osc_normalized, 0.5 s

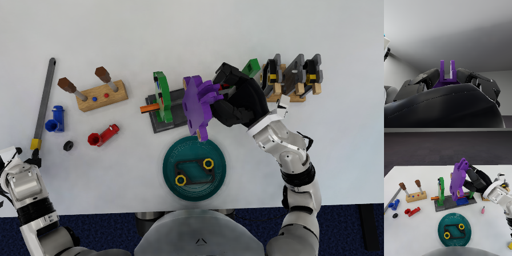R 291 -33 305, -12 73 68, 98 18 -2, 26, tips -12 65 124, -13 100 122, -48 41 56. L 232 452 39, 60 -5 -80, 8 100 0, 35, tips 10 55 124, 11 98 132, 47 35 55. Camera 155 15 692, 20 -1 -98, -3 -100 1

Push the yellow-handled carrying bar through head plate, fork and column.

[0.257, 0.081, -0.303, 0.000, 0.000, 0.000, 0.96, 0.000, 0.000, 0.000, 0.000, 0.000, 0.000, 0.000, 0.000, 0.000, 0.000, 0.000, 0.000, 0.000, 0.000, 0.000, 0.12, 0.000, 0.000, 0.000, 0.000, 0.000, 0.000, 0.000, 0.000, 0.000]
